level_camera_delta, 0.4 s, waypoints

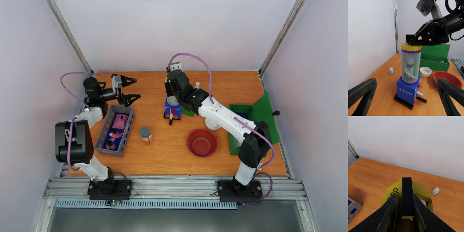R -14 658 577, -24 44 87, 96 -3 28, 19. L -186 683 551, 96 0 28, 28 -1 -96, 91. Camera 966, -1 86 51, 100 1 0

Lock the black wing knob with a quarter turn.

R503495507502553504499 L500500500500500500501
